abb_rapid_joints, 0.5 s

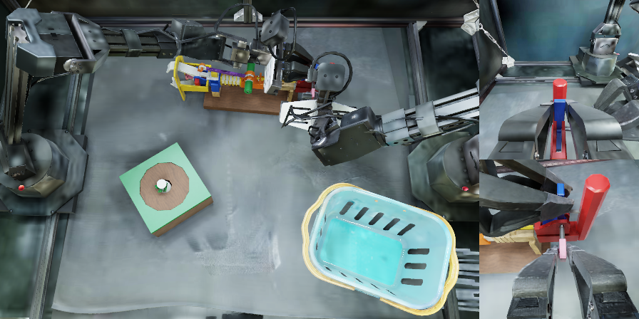R joints 3 8 33 121 -71 -48, 156 -145 110, 81 -3 -59, -7 -100 -5, 6. L joints 29 34 1 62 -38 -49, 199 -149 146, -9 -97 -22, -100 8 3, 10. Camera -248 -5 862, 32 2 -95, 2 -100 -2
T_ROB_R: MoveAbsJ [2.8,8.2,32.7,121.1,-70.8,-48.3], vmax, fine, tool0;
T_ROB_R: g_MoveTo 5.8;
T_ROB_L: MoveAbsJ [28.7,33.5,1.4,62.0,-38.0,-49.5], vmax, fine, tool0;
T_ROB_L: g_MoveTo 10.4;

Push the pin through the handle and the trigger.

T_ROB_R: MoveAbsJ [1.9,8.2,32.8,120.6,-70.2,-48.8], vmax, fine, tool0;
T_ROB_R: g_MoveTo 0.0;
T_ROB_L: MoveAbsJ [28.7,33.5,1.4,62.0,-38.0,-49.4], vmax, fine, tool0;
T_ROB_L: g_MoveTo 0.0;
